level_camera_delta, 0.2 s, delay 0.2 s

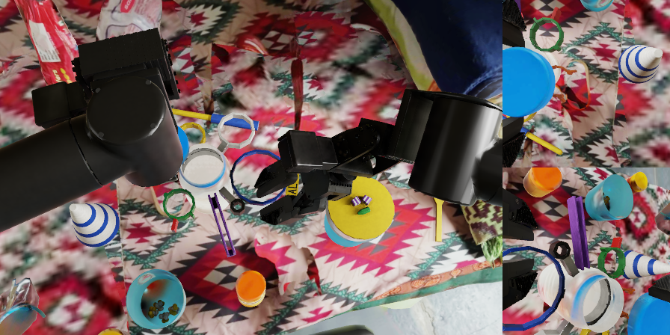R 23 735 213, -64 76 -12, -18 0 98, 22. L -139 671 284, 1 100 0, -25 1 97, 77. Camera 865, 0 94 35, 100 0 0

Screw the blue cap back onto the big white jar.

R500500500500500500499 L524501494500508501459
